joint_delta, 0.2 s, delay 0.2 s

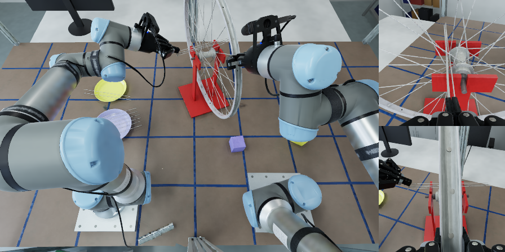R joints 106 -126 118 -135 -87 -3, 358 -116 491, 72 26 -64, 35 -94 0, 24. L joints -84 -87 -114 -45 36 61, 539 83 360, 30 -78 -55, -93 -36 0, 4. Camera -114 24 942, 46 0 -89, 0 -100 0

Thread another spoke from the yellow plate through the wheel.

R500500500500500500476 L489491501522505485496
